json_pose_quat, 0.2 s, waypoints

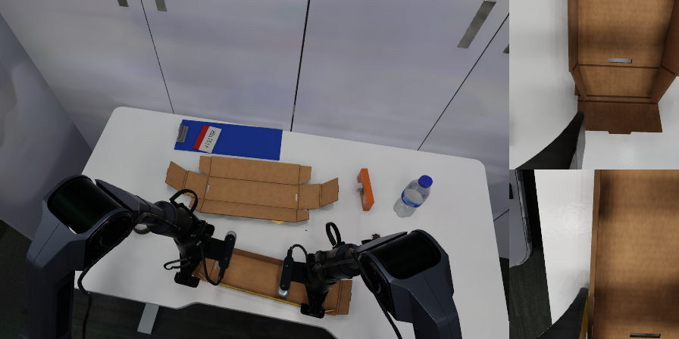R 263 -109 15, 0 9 -100, 100 1 0, 94. L 264 173 75, 0 1 -100, -100 0 0, 99. Camera 17 -16 958, 51 10 -85, 19 -98 0
{"right": {"position": [0.263, -0.109, 0.015], "rotation": [0.031, -0.703, -0.710, -0.032], "gripper": 0.094}, "left": {"position": [0.264, 0.173, 0.075], "rotation": [0.002, -0.706, 0.708, 0.004], "gripper": 0.099}}

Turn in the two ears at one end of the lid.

{"right": {"position": [0.260, -0.109, 0.015], "rotation": [0.033, -0.702, -0.711, -0.028], "gripper": 0.093}, "left": {"position": [0.279, 0.171, 0.036], "rotation": [0.002, -0.688, 0.725, 0.003], "gripper": 0.098}}
